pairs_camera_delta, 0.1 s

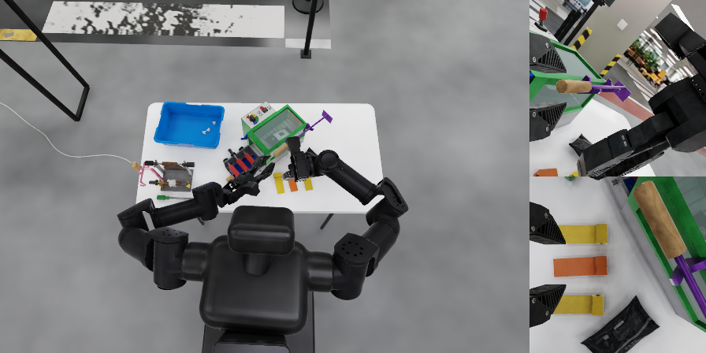R 133 0 1247, -3 18 98, 98 -18 6, 50. L 20 -67 1209, 63 -64 44, 45 76 47, 36. Camera 1294, 0 -36 -93

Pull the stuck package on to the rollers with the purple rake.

R: position x=+0 y=+0 z=+0 rotation rx=+0.1 ry=+0.0 rz=+0.0 grip=+1 | L: position x=+6 y=-7 z=+4 rotation rx=-0.2 ry=+0.2 rz=-0.1 grip=+1
